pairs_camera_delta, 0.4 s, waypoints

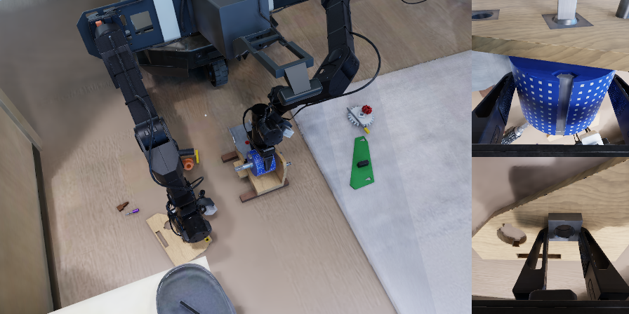R -159 234 1145, -15 60 79, 59 70 -41, 29. L 82 5 1193, 5 72 69, 39 62 -68, 84. Camera 1129, 0 -52 -86

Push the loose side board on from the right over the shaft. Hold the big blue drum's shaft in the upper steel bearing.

R: position x=+10 y=-36 z=-48 rotation rx=-2.0 ry=+8.1 rz=+0.0 grip=-12 | L: position x=+3 y=+0 z=+1 rotation rx=+0.7 ry=+1.0 rz=-0.4 grip=-13
